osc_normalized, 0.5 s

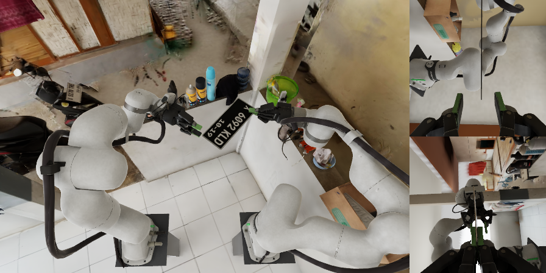R 436 -243 390, 21 98 0, 0 0 -100, 4. L 341 -6 386, -54 -84 -6, -2 -6 100, 50. Camera -138 -30 1186, 49 0 -87, -2 -100 -1

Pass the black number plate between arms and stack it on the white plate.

[0.000, 0.000, 0.000, 0.000, 0.000, 0.000, 1.00, -0.052, -0.081, -0.008, -0.033, 0.014, 0.001, -0.10]
